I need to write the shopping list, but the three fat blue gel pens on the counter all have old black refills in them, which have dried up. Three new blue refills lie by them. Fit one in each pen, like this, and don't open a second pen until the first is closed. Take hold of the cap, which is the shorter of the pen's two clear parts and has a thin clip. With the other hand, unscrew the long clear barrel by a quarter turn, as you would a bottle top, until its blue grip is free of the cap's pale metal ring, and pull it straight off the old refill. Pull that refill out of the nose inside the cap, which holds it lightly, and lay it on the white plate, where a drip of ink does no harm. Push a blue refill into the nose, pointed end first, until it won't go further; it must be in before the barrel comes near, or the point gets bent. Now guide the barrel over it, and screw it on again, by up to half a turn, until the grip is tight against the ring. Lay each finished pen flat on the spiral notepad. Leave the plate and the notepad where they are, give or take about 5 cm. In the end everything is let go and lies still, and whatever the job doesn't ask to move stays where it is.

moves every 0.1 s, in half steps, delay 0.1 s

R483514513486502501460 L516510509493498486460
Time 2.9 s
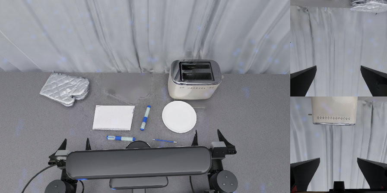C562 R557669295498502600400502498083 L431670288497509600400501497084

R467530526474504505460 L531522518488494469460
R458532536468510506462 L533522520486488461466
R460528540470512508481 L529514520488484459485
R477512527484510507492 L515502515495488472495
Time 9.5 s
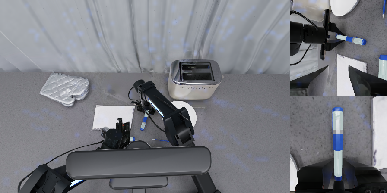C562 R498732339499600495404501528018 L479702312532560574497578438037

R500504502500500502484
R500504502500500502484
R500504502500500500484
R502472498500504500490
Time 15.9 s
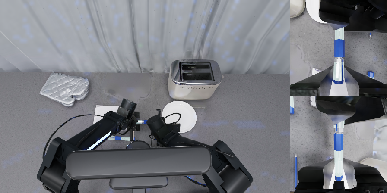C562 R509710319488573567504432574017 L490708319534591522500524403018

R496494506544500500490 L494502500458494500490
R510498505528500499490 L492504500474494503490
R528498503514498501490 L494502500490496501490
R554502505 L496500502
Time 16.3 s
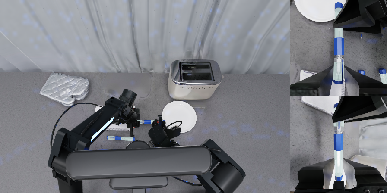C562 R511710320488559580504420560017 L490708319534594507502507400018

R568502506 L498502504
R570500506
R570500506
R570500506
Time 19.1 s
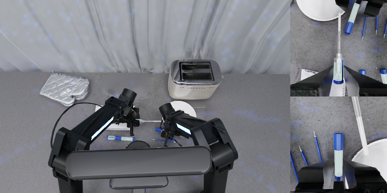C562 R523729310495600505529497596017 L489708320533594507502507400018

R500520492492504500490
R500514492494502500490
R502508494
R502506494
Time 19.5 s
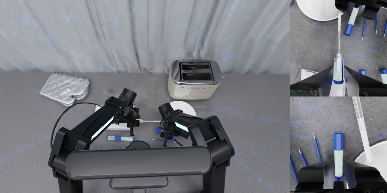C562 R523731310494600503530499595017 L489708320533594507502507400018

R502506494
R502506494
R502506494
R502504494
R502504496
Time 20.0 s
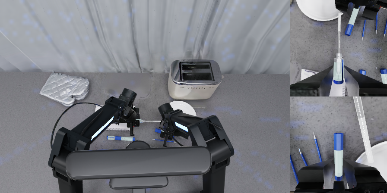C562 R523731310495600502530500595017 L489708320533594507502507400018

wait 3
R502502498500500500514
R502502498500500500513
R500500500500500500510
hold
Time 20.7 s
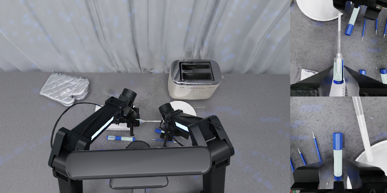C562 R523731310494600502531499595027 L489708320533594507502507400018

R498500496
hold
R498462502500496504500
R498426506500490508500
R495410526505480518500
R494420536507472526500
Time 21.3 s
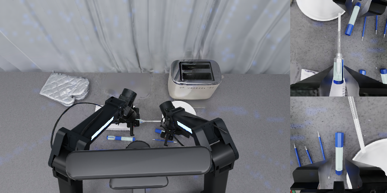C562 R522722311489599502526501597028 L489708320533594507502507400018

R492436536504466530500
R490438536506464530500
R472444535508464530495
R458450532509466528495
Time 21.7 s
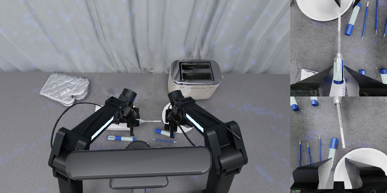C562 R521711317471596500507502600026 L489708320533594507502507400018

R439474521505478518494
R428498506504490508494
R420510500502496502495
R445504509
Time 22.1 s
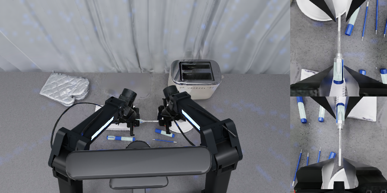C562 R510710318464593497496502600019 L489708320533594507502507400018

R477498513
R497494514506504500500
R501496514506502500495
R501494512506502500495
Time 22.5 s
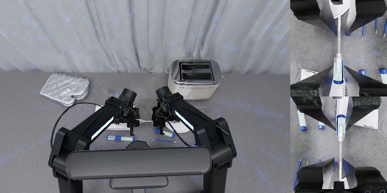C562 R505711318463593496496502600017 L489708320533594507502507400018

R501494512504502500494
R501494512504502500495
R499494510504500500495
R500496506502500500495
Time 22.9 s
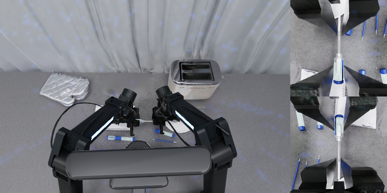C562 R505710319463593498497501600007 L489708320533594507502507400018

R500496504502500500495
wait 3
R500498502502500500507
R514500501
R528502501
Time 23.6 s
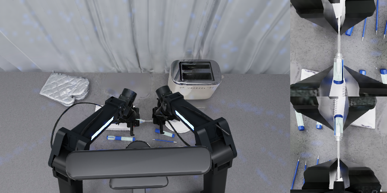C562 R505710319463593498497500600003 L490708320534594507503507400018

R554504503
R576506504 L494502500
R578506504 L492502498
R569510512504498496500
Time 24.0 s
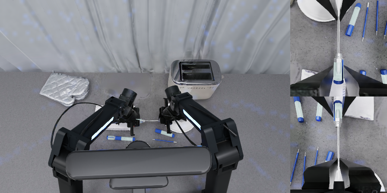C562 R517711320463593500499500600003 L489709320533594507503507400018

R563514519506496498500 L504498498
R567518525508496496500 L506496502
R564524533510496497500 L504496502
R562526537512496495500 L504496502
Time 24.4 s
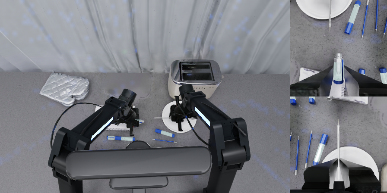C562 R528712325464593504499495600003 L489709319532594507503506400018

R560526539514498497500 L504496502
R560528541514498495500 L504498502
R560530541514498495500 L502498502
R554530537514496497500 L502498500
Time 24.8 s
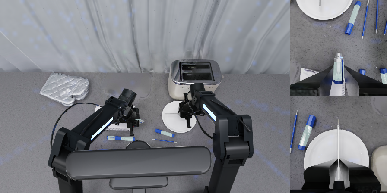C562 R540716332467593513499486599003 L489709319533594507503507400018

R537522524510496499500
R517528513504496498500
R504536506
R504540504
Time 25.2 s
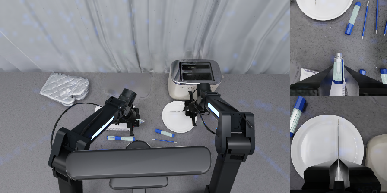C562 R547720337468593517497481598003 L489709319533594507503507400018

R506534502502498500500
R504530502
R502526500
R502524500
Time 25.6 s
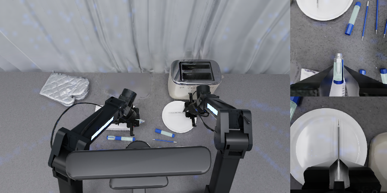C562 R548726338468593519497479598003 L489708319533594507503507400018

R502522498
R502522498
R500520500
R498516498
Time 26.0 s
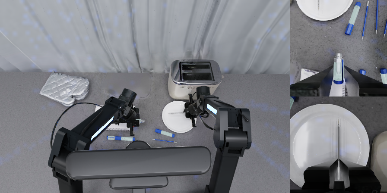C562 R548729338469593519497480598003 L489708319533594507503507400018

R498510498
R498508498
R498508496
R498508496
R496508496
R498506496
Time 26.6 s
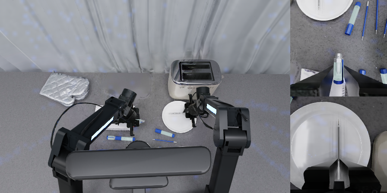C562 R548730338468593518497480598003 L489708319533594507503507400018

R498504498
hold
hold
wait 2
R500500500500500500514
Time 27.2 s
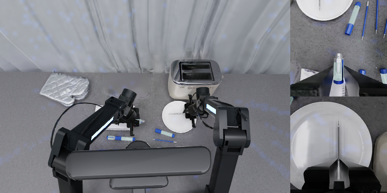C562 R548730338468593518497480598003 L489708319533594507503507400018

R500500500500500500509
R500500500500500500505
hold
hold
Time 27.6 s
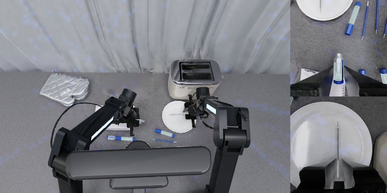C562 R548730338468593518497480598013 L489708319533594507503507400018

hold
R494462492500502498500
R491426484498504498500
R476432465494506494500
R467464444490510491500
